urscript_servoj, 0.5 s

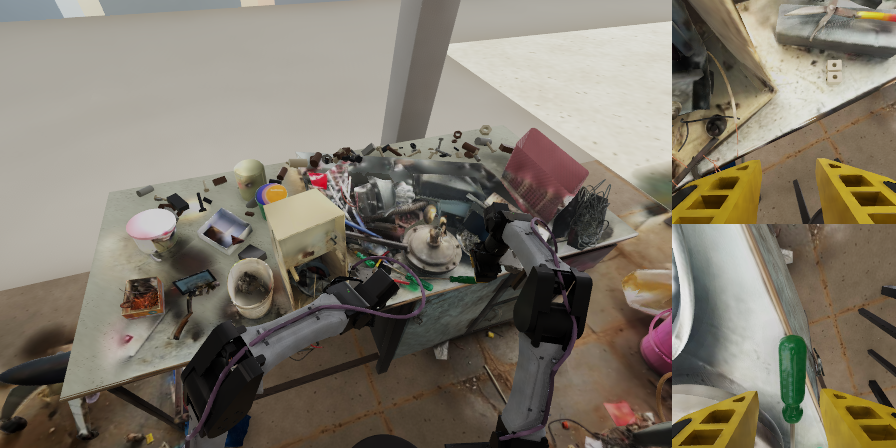R joints -11 130 112 -67 1 84, 456 -397 64, 9 -3 -99, -99 7 -10, 37. L joints -53 111 88 -44 -24 -36, 326 -9 113, 54 -4 -84, -18 -98 -7, 33. Camera -61 63 856, 67 -4 -74, -4 -100 2
servoj([-0.1878, 2.2663, 1.9624, -1.1696, 0.0147, 1.4612]) # right
rq_move(156) # right
servoj([-0.9191, 1.9385, 1.5354, -0.7650, -0.4108, -0.6285]) # left
rq_move(166) # left

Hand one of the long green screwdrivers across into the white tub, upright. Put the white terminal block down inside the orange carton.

servoj([-0.1860, 2.2649, 1.9678, -1.1815, 0.0165, 1.4597]) # right
rq_move(153) # right
servoj([-0.9329, 2.1779, 1.7292, -0.6707, -0.4565, -0.7028]) # left
